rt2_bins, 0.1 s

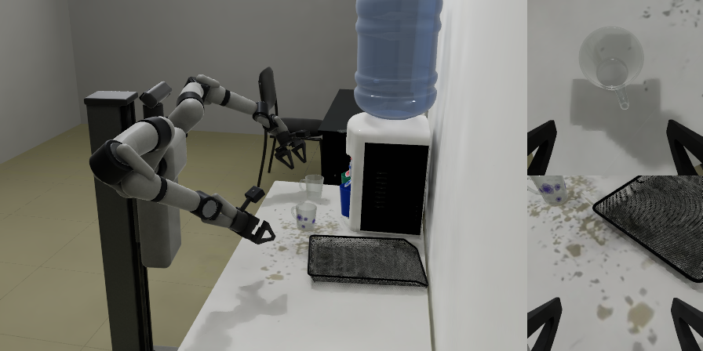R 363 -108 140, 59 58 -56, 70 -71 0, 89. L 430 540 133, 50 -27 -82, -48 -88 0, 89. Base. Camera 539 -1632 873, -10 93 -34, 99 11 0

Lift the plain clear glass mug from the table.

0 128 128 128 128 128 128 2 128 128 128 128 128 128 2 132 127 128
